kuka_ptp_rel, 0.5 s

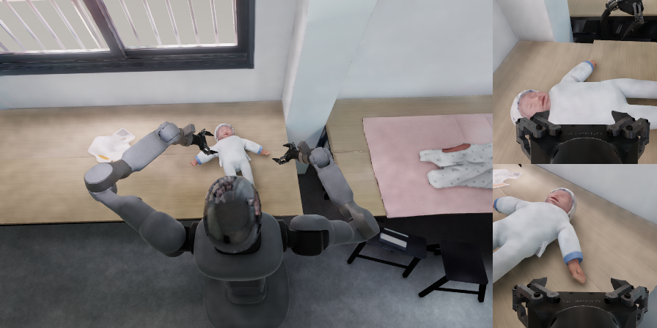R joints -48 41 2 92 26 -30 -40, 547 -199 118, 49 60 -63, 78 -62 2, 102. L joints -18 -32 73 -87 -52 17 41, 563 133 193, 25 -64 -73, -96 -25 -12, 101. Camera -182 -37 1406, 46 1 -89, -2 -100 -2

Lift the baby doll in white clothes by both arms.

R: PTP_REL {A1 10.09, A2 2.70, A3 -8.72, A4 -8.91, A5 -2.80, A6 4.35, A7 -6.56}
L: PTP_REL {A1 5.67, A2 6.99, A3 -3.07, A4 0.24, A5 -1.22, A6 -4.00, A7 0.80}
L: GRIP(101.5)
